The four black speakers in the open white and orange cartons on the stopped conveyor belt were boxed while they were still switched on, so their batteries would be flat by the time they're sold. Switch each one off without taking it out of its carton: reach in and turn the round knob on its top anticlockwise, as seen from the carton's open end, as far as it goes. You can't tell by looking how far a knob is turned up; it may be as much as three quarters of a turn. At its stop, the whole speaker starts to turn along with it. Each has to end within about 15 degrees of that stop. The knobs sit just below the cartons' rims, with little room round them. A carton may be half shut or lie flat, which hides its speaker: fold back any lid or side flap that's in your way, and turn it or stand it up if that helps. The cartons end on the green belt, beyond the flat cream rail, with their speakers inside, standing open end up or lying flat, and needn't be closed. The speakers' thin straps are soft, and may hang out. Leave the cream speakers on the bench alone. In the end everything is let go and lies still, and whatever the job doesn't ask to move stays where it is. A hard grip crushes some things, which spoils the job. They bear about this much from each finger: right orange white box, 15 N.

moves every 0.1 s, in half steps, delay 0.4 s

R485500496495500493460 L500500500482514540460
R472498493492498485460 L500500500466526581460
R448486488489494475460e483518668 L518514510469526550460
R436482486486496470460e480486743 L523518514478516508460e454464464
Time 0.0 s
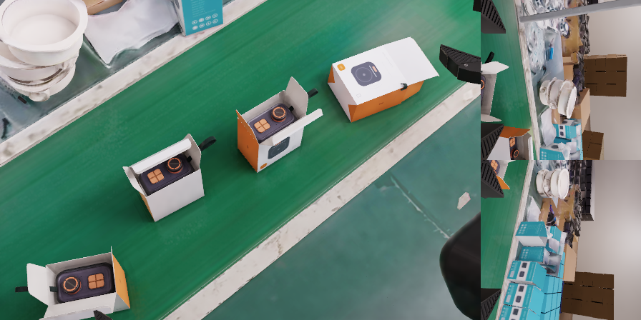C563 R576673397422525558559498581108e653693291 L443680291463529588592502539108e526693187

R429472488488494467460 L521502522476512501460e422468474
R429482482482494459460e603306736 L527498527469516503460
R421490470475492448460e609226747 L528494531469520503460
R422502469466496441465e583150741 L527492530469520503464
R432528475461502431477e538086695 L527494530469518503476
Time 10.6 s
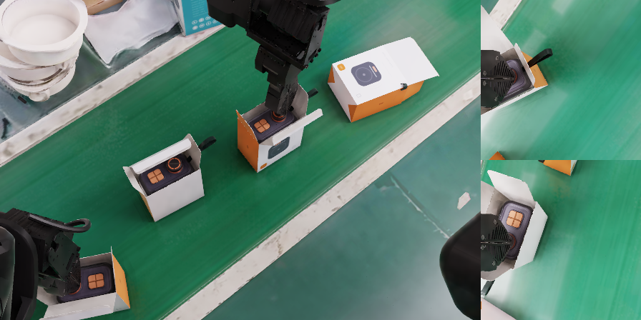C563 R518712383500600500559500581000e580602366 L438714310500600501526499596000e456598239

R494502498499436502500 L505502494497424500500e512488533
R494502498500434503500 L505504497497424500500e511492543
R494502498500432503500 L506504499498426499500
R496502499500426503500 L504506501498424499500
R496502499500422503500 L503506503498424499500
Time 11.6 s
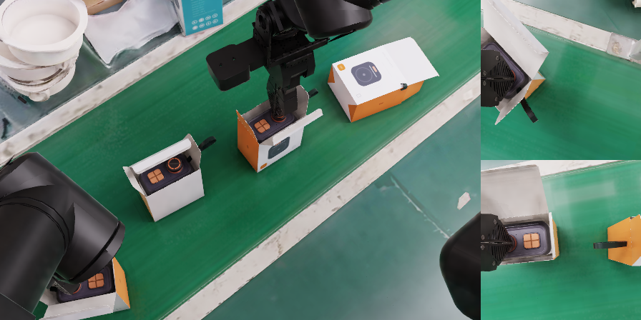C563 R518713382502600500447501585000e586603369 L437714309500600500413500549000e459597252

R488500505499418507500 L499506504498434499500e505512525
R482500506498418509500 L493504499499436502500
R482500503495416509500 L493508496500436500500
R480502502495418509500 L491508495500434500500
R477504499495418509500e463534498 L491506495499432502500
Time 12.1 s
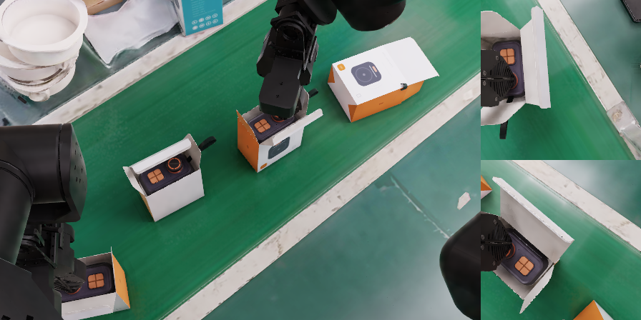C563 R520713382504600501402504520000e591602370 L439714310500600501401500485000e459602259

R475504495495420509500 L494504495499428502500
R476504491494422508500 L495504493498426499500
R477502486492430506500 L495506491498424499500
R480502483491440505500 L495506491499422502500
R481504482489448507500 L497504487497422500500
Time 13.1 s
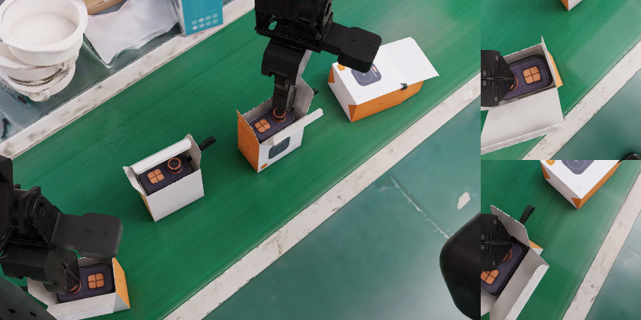C563 R520713385503600505464505407000e577614368 L438714310500600501491500400000e461597255

R495502475490436502500 L502502494497422500500
R498500475489430501500 L503504497497424500500e497504495
R500500474490422499500 L503504497500426500500e491512492
R505500475491416498500 L503506500500422500500
R508500478490414497500 L504506498498422499500
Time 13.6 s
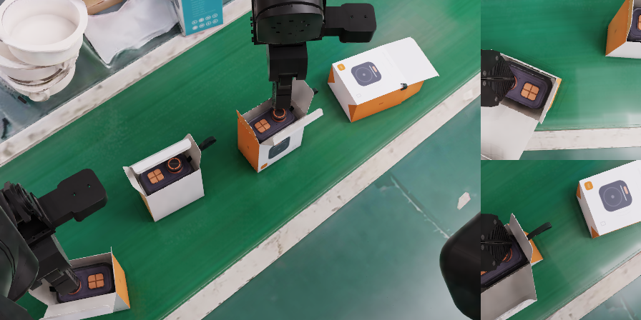C563 R518713386500600505511505401000e576611367 L438714310500600501561501421000e462593252

R511500481490414497500 L504506498498424499500
R513502485493416496500e526478503 L503506497498426499500
R514502486494416495500e519484503 L503506497498428499500e484522492
R516500490495414493500 L501506496498428499500e485520487
R515502492495416493500 L501506496500428497500
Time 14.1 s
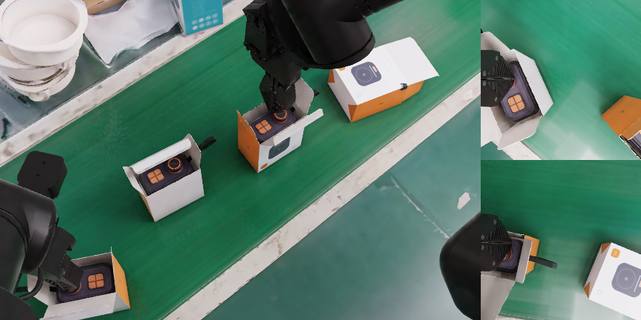C563 R516713384498600503576503436000e582603367 L438714310499600500598501481000e461594252

R515500494495436496500 L498506493498446499500
R511502496497452497500 L496504492500460500500
R508494496497460497500 L498496493499464502500
R507486498498462496500e497498497 L499488492497462500500
R503482500500472497500e497494495 L497484495499472502500
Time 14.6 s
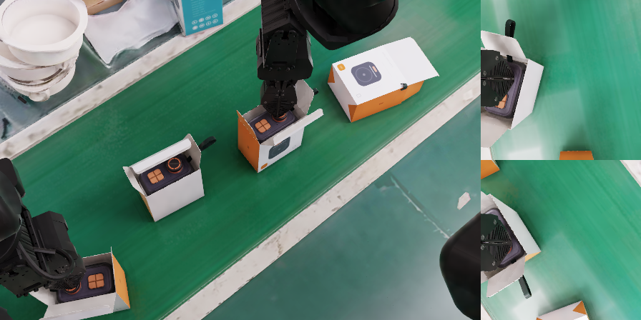C563 R517713383499600501600501507000e586601368 L438714311500600500589500545000e459597251

R503478503501480498500 L494486498500482500500
R504486501500490500500 L498494499500492500500e495502488
R503494503 L497502497e493506489
R503498500 L502506501
L502508501
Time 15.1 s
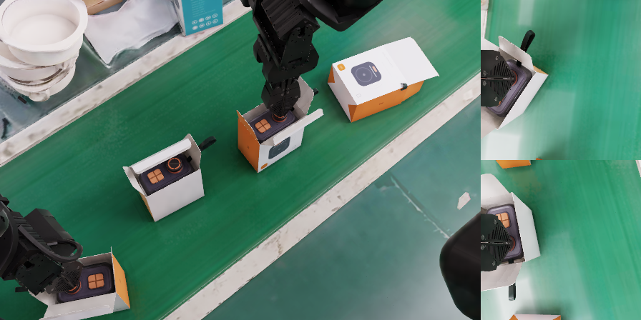C563 R518711383500600500592500539000e585600368 L438711310500600500572500570000e460594249

R500500500 L500500500
L500500500
hold
hold
hold
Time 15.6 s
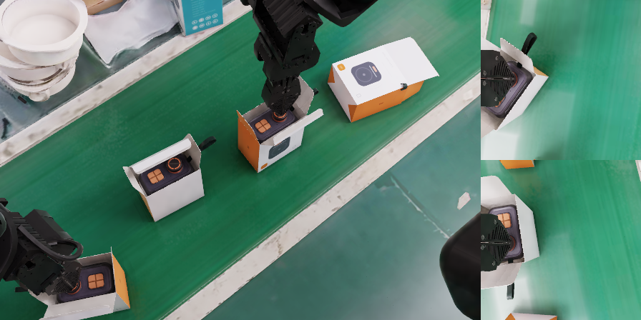C563 R517711383499600500591501542000e586600367 L438712309500600500570501571000e460595248

hold
hold
hold
hold
hold
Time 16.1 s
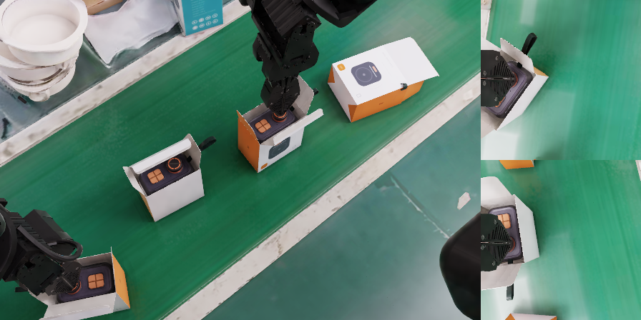C563 R517711383499600500591501542000e586601368 L438712309500600500570500571000e460595248

R502478501499506504500 L502480501502508501500
R504458501496510507500 L503462505500514503500
R505422504495518512500 L505430512505524504500
R506402502493524515500 L507410514505534507500
R518418507493526518540e569446489 L512410526506534505500
R531446510492528516540e573456490 L519424534506534505500
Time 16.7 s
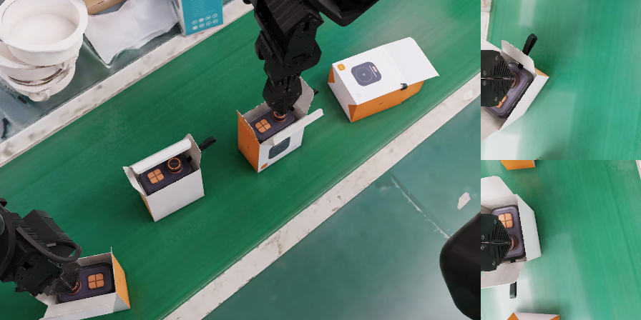C563 R518709383498600499592502540000e589599368 L438710309499600500573501569000e460594247

R531474510495518509540 L512456523505520504500
R529488509495518509540 L525480536503518503500
R536496507493522512540 L538494548502524504500
R541498510493522512540 L543496551502524504500
R540498508493520512540 L542498550503524503500
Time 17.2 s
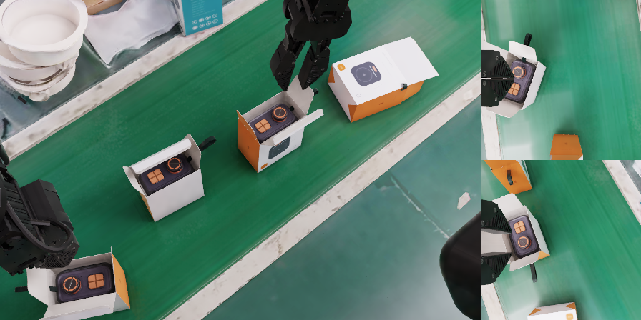C563 R523692383485599494597516520031e604590367 L441692314496600504588502547000e464588245

R542498506491522514533 L543500554503526503500e505510535
R540498508493522512521 L543500554503524503500
R540498508493522512510 L546502554503524503500
R540496508493524515500 L546500557502524504500
R538498508491524514500e566508487 L543500554502524504500
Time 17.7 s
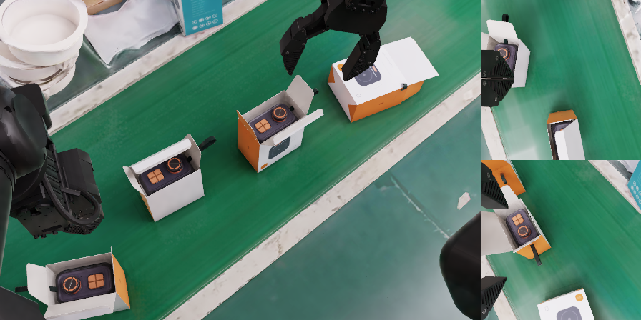C563 R531692385474596491596526501092e619589368 L449690325494600508596504529000e466587251

R539498506493522512500e564510483 L543500554503524503500
R542496509493522512500 L546502554503524503500
R539498506493522512500 L545500553502524504500
R536496509494522513500 L543500554502524504500
R539496509493524515500 L545500556503524503500e512520541
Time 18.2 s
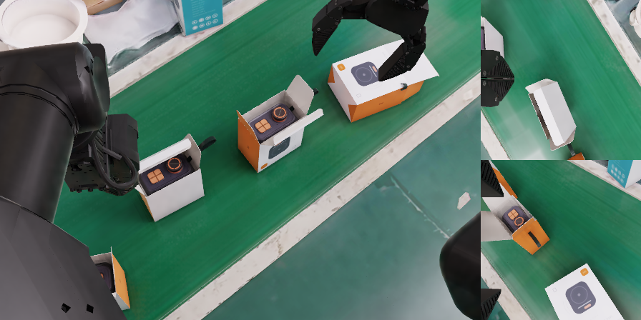C563 R541692387462592491591536480108e637593366 L460690339493599512600506507000e469589261

R538496508493522515500 L543502551503522503500e509522536
R544496510492526516500 L541502545502520501500
R554496514490530518500e555492450 L538500542502520501500
R559496513489534519500e540466442 L521500525499548507500
R565496515490534518500 L509502508494578513500
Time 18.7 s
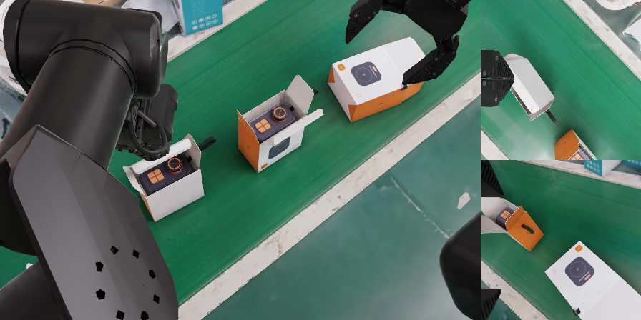C563 R552692389450587494581543460108e654599361 L470690352492598516599510486000e473591271

R565500515489534517500 L511502496492596516500e481506482
R565502515487532515500 L509502495492604516500e476504475
R560506516487530515500 L511504493492610516500
R554508519486530514500 L507508488489610519500
R540520523482526509500e501500498 L499506489490604518500
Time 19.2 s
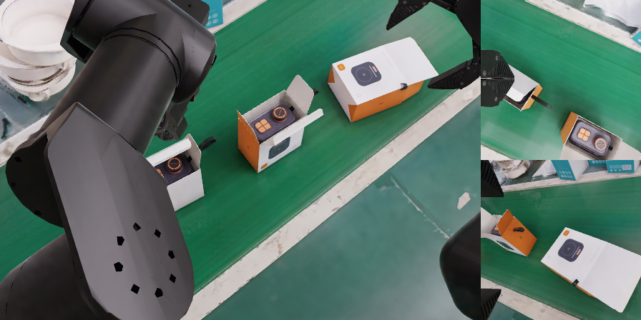C563 R565692392436577501559550437108e666597350 L474689360492598518582516445000e475593275

R527528527481520505500e497514516 L497504495493602518500e477528496
R507544529474512500500 L494504495493600518500e478538508
R493554530471506497500 L503504500492602516500
R478556536473502495500 L503500503493594515500
R472558537471498494500 L502500504494586513500
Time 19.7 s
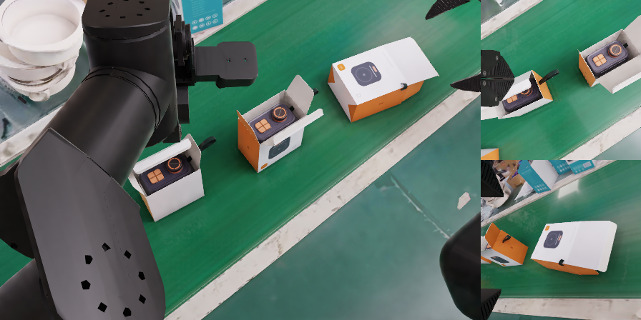C563 R577694396428569508535546419108e669596344 L476689359493598518495518402000e471595272

R473542529478498498500 L502498504497564510500
R474536528483500499500 L503498505496552507500e508530528
R477534525483498496500 L505500504496550507500e508530528
R474532522484498497500 L509502505499544504500
R475522521487500500500 L509498505499536504500
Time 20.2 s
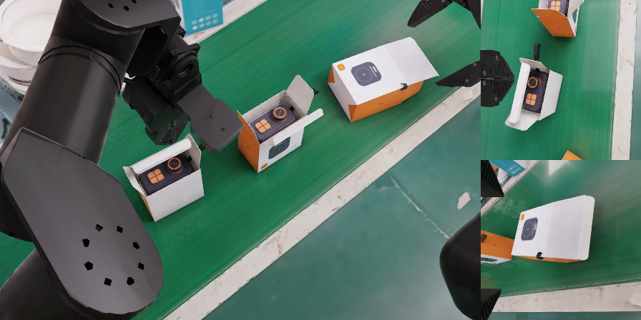C563 R574708403432573492535522409108e667615356 L475690358493598517421505439000e470603277

R477512518492500501500 L507498504497528503500
R483506517494500501500 L507500504497526503500
R486504514494500501500e479552503 L506500502499526504500
R488506511494500501500e480544502 L509498502499522502500
R488506508494502501500 L510498501499522502500
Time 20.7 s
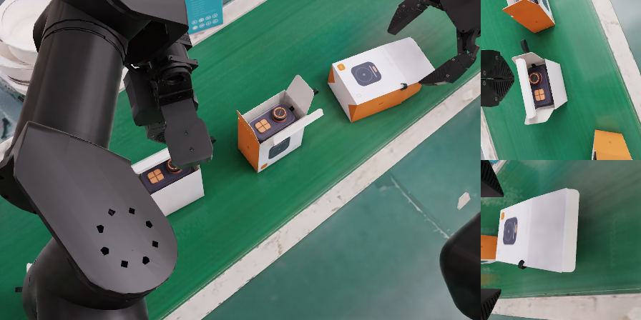C563 R570717407436574479538508408108e664640361 L475690359493598517403498475000e473608283

R492508509496500499500 L506500502499520502500
R492506509496500499500 L510500501499520502500
R491506508 L509500502499518502500
R493502505 L512500502498510499500
L510500501
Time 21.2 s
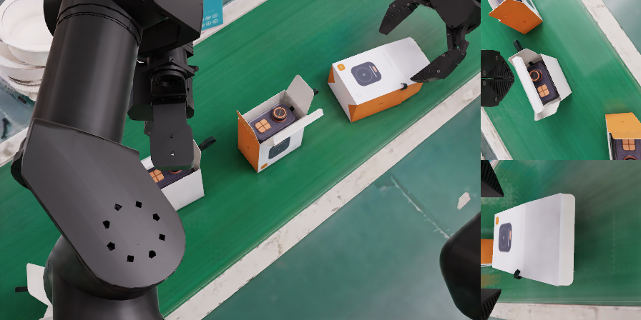C563 R568719410436573476539503408108e660651362 L474690359493598517400494493000e475609286

L506500499
L503500500
hold
hold
hold
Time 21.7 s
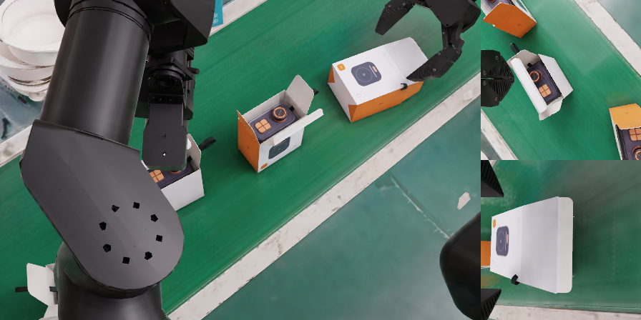C563 R567720411437573474539501408108e657654362 L475690359494598517400493504000e476611287

hold
R494506495 L503500500499524504506
R488512493 L503500500498546509500
R479520485 L514498502498556506500
R471526481 L514498502498558506500e491464477
R468530482 L511498499494576511500e490432458
R470530486 L494496492493592520500
R471530488 L493502484491604524500
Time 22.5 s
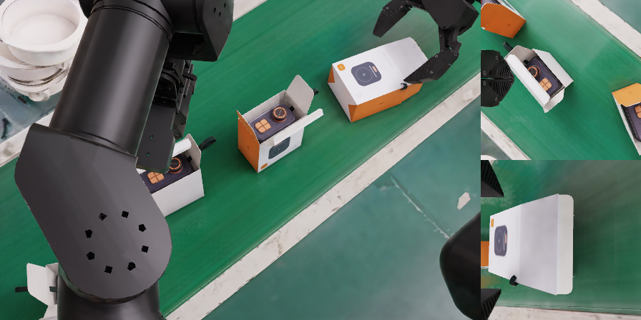C563 R565722410437573474538501408108e656655362 L474690359493598517404488525000e475611286

R473526488 L497506482491594521500
R484516492 L496504486493556512500
R487514494 L493502489495546509500
R485514496 L495500496497550510500
R484514494 L494502492496544507500
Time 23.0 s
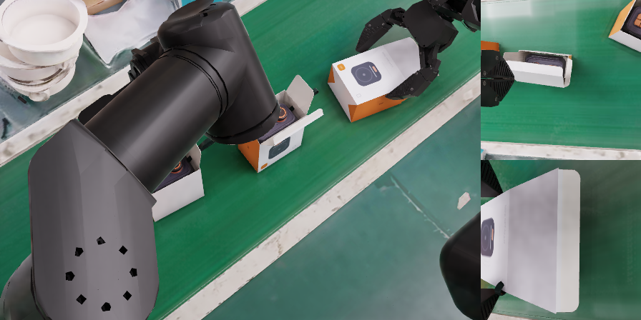C563 R558730406437573474539501408108e653660362 L476689361494598518449482584000e471600276

R488510498 L497502495498536506500
R491508498 L495500496498528506500e497490487
R491508498 L498500496496540507500e499490486
R491510498 L496498499495556512500
R491510498e495496506 L493500496495562512500
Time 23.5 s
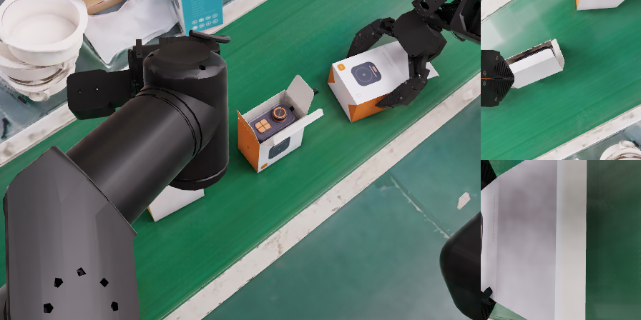C563 R555733405437573474539501408108e650663362 L476690359494598517489482598000e468596269

R494506498e496492507 L493500496498540506500
R500500500500498500495 L491500498495552509500
R500498503500500500495 L496500499493584515500
R499498502500500500495 L491502498495552509500e509494510
R498500499500500500493 L492500501499510502500e513486506
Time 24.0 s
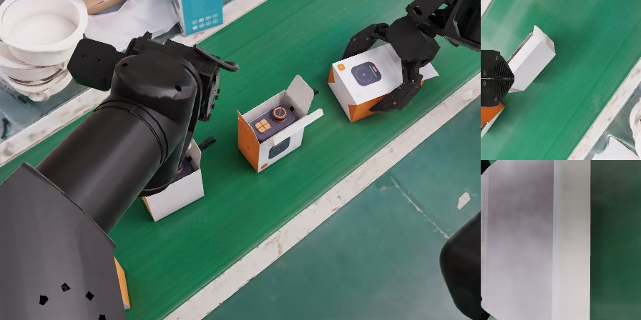C563 R552736404437573474538501408108e649664363 L477690359493598517536486592000e467595266

R498498499499500502493 L496498499
R500500500499500502493 L496500499
R500500500500500500493
R500502497500500500493
R500502497500500500495
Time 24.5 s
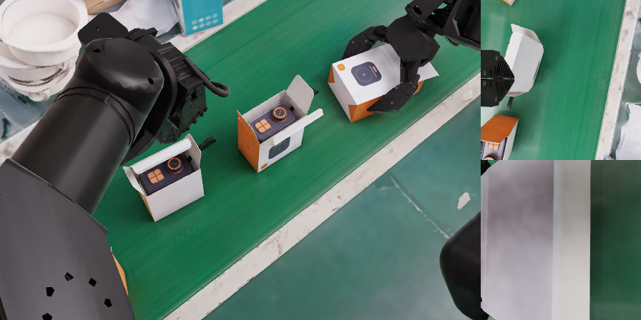C563 R552736404437573474539501408102e649663363 L476690359493598517569492572000e467596267

R501502498500500500495
R501502498500500500506
R500486500500506500500 L499506476502504501500
R500470503500510500500 L501512452503506503500
R498452512500522500500 L502526442505508504500
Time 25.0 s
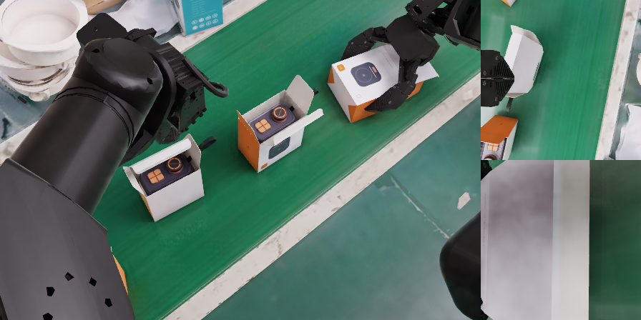C563 R552735404437573474539501408098e649663363 L476690359493598517569493572000e467595266

R496444520502536501500 L504534446505510504500e510464466
R498446514503534500500 L504552464503510505500e523466498
R501454508503528500500 L494560482502508510500
R499470507488530498500 L495550496502506504500
R502486504474534497500 L496534505502506501500e533484535
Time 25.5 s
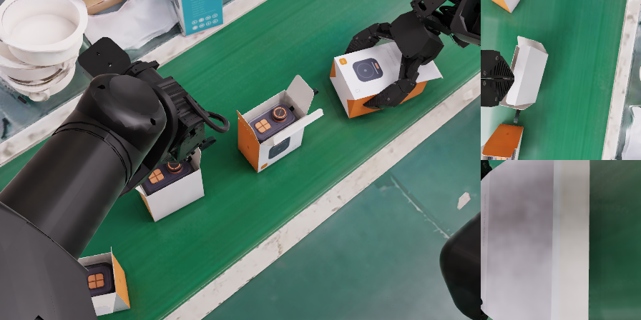C563 R552730405434573482526499403098e653660363 L476693351493598521573491568000e465594260

R496490507456550497500 L486504520e540476533
R494486511441564495500 L477482525
R493484512440566497500e456532513 L475478536499500502500
R488480514444564498500e458528510 L477482540497502500500
R496484517450558497500 L476490548493506499500e518518547
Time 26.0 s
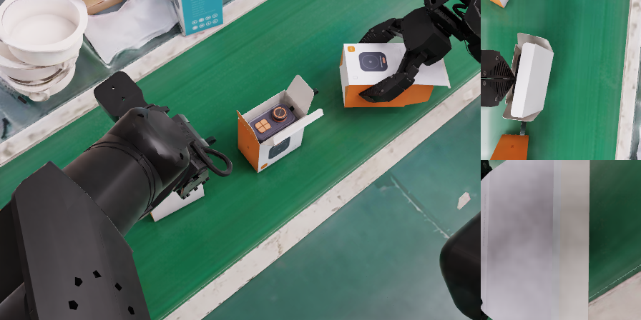C563 R553725405433574493494484401098e656656362 L476704349491597524578492562000e470589264

R493484512454552498500 L473496551493508499500e519528555
R494488511456550500500 L472498549493506499500
R496490507453550500500e514492499 L475500542491506498500
R502498507450554497500e539478494 L508498509491508498500
R515510504446556489500 L534498478494508498500
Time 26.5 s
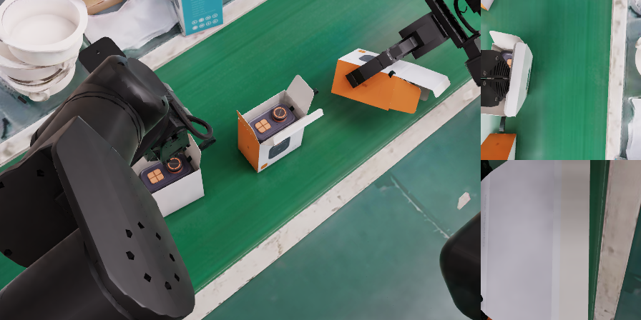C563 R552724406433574493444444439098e647665363 L470700359492597521580494560000e475590272

R511512496441560490500 L546498463493508496500
R507508495437564492500 L542496465494506498500
R507506495437566492500 L524498481
R505504494438566493500 L508498494e486506491
R504498493438564493500 Le482512493
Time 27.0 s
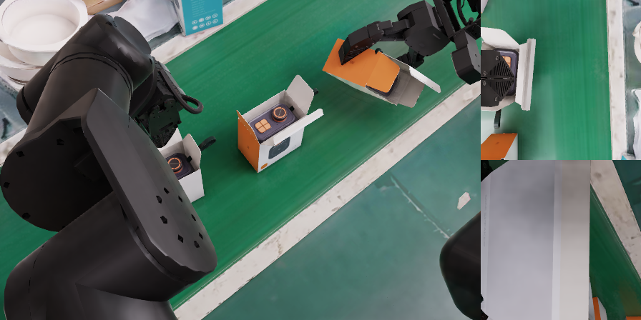C563 R551722407431572493427431501098e650666360 L471700361494599514584497555000e477595278

R502498494438562493500e526476493 L504502501
R500494497440562494500e516478500 L504502501
R501494498443562494500
R497492500457548495500
R495488503469536497500
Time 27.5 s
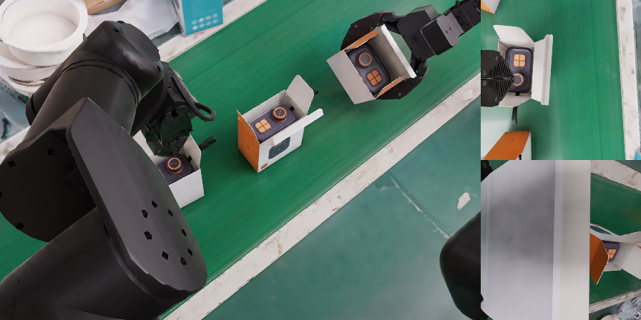C563 R551723407431572492449460577098e660665354 L475699358495599512585498553000e476593276

R496490507486526501500
R498494512499518504500
R508510506502522504500
R512518507501532506500 Le490508497
R515520504501534506500e519522461 Le490508497
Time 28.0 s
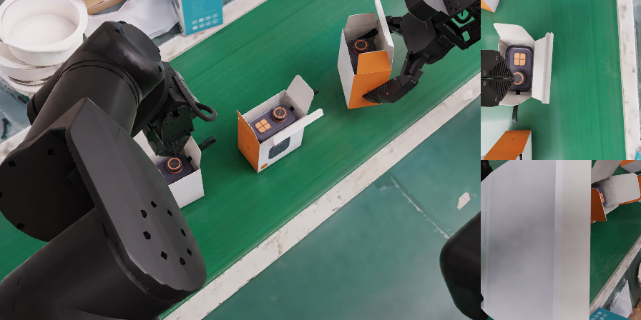C563 R552724406432573493490500599098e661665353 L475699358495599512585498553000e476593276

R515520504501532506500e515522460
R510510503500518503500
R506508502500516503500
R505504512503518503500
R505508504500516503500
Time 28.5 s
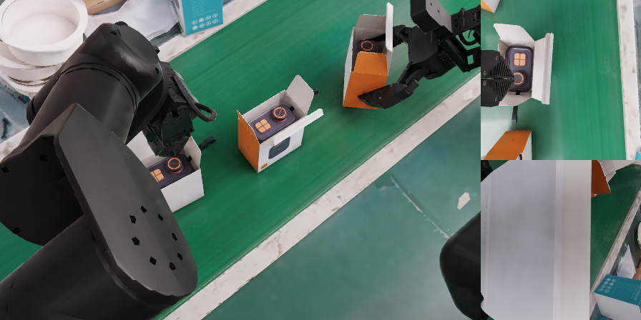C563 R555729409430570511516500599098e664670345 L475699358495599512585497553000e475594275

R502500504500510503500
R499500504
R499502507
R499506507503504503500
R498506506
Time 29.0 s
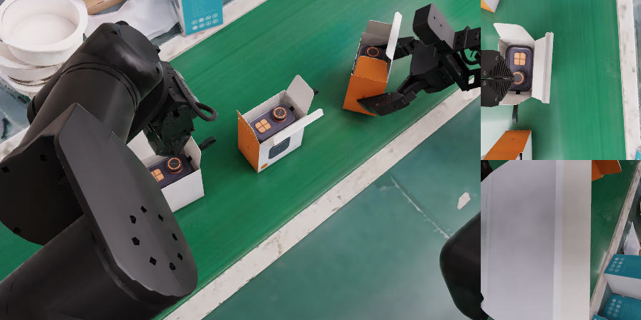C563 R557732409431570521529500596098e665674340 L475699358495599512585498553000e475594275

R499506504
R499498507
R499496504
R499496504
R499496504e502492507
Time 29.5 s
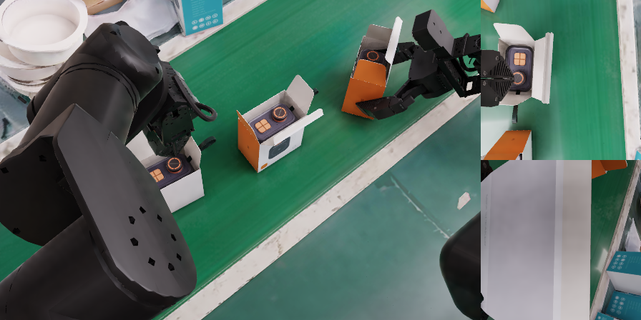C563 R557735409431569523532501595098e665676338 L475699358495599512585498553000e475594275

R499496504
R502496504
R500496503
R500496503
hold
hold
